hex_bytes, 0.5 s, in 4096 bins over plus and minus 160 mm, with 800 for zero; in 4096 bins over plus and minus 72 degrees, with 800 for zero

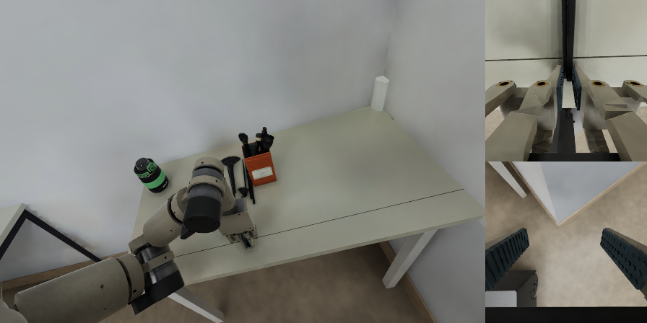R 472 827 -91, 22 91 34, 87 -2 -50, 76. L -140 605 278, 0 100 0, 100 0 9, 10. Base. Head 32 50. Camera 624, -18 70 69, 97 25 0

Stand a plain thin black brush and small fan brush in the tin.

8008008008008008000009FF8027AC7FB80580A9D4800800800800800
